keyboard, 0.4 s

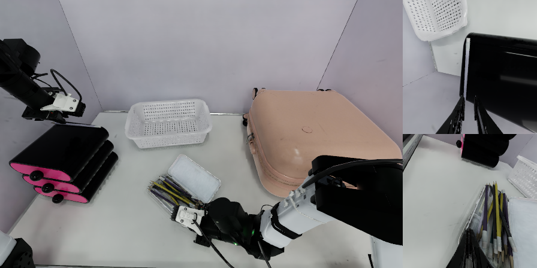R -41 575 260, -79 48 38, 26 -31 92, 0. L -430 362 479, 5 93 36, -3 36 -93, 14. Camera 601, 1 66 75, 100 -2 0

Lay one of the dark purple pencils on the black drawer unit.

L> d91 r8 s29 k6 q25 l10 x2
